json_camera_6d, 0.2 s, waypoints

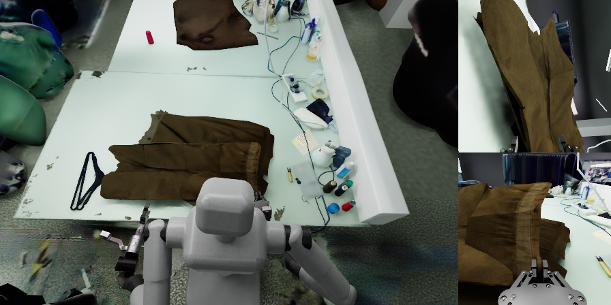R 147 213 1203, -12 -82 56, 99 -11 5, 10. L -403 284 1176, 9 -76 65, 21 -62 -76, 70. Camera 1288, 2 -49 -87
{"right": {"position": [0.147, 0.213, 1.203], "rotation": [-0.018, -0.558, -0.829, 0.992, -0.112, 0.053], "gripper": 0.010}, "left": {"position": [-0.403, 0.284, 1.176], "rotation": [-0.972, -0.208, -0.105, 0.214, -0.618, -0.757], "gripper": 0.070}}

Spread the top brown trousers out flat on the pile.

{"right": {"position": [0.147, 0.213, 1.203], "rotation": [-0.018, -0.563, -0.826, 0.992, -0.111, 0.054], "gripper": 0.000}, "left": {"position": [-0.365, 0.298, 1.203], "rotation": [-0.989, -0.140, 0.041, 0.057, -0.630, -0.774], "gripper": 0.070}}
